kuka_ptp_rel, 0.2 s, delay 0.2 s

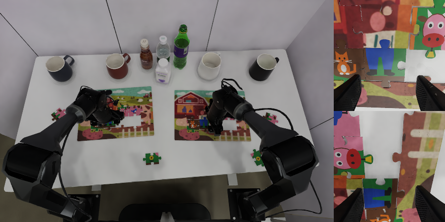R joints 19 103 -64 1 59 108, 291 -193 35, -5 1 -100, -100 -2 5, 56. L joints -16 100 -64 2 57 -23, 309 216 31, 0 0 -100, 6 -100 0, 61. Camera 11 -3 848, 39 -2 -92, -3 -100 1

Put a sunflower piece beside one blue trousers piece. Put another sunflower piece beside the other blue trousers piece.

R: PTP_REL {A1 -4.78, A2 -4.01, A3 5.73, A4 -0.80, A5 -0.31, A6 -23.20}
R: GRIP(55.0)
L: PTP_REL {A1 -9.25, A2 -2.15, A3 3.23, A4 1.92, A5 -1.55, A6 -10.09}
L: GRIP(60.9)
